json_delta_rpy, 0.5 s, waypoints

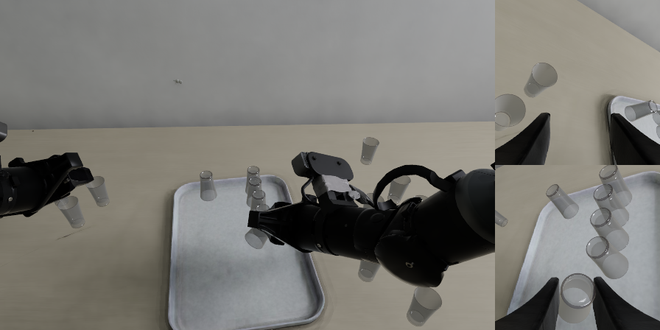R 343 -50 83, 61 57 -56, 29 -81 -51, 25. L 391 254 124, 77 -27 -57, 8 -86 51, 44. Camera 6 -21 462, 78 1 -63, 0 -100 -2

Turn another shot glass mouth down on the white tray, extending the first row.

{"right": {"position": {"x": 7.1, "y": 2.0, "z": -13.3}, "rotation": {"roll": -19.1, "pitch": -8.3, "yaw": 9.1}, "grip": 0.22}, "left": {"position": {"x": 8.7, "y": 36.7, "z": -21.8}, "rotation": {"roll": 19.9, "pitch": 0.4, "yaw": -1.6}, "grip": 0.45}}
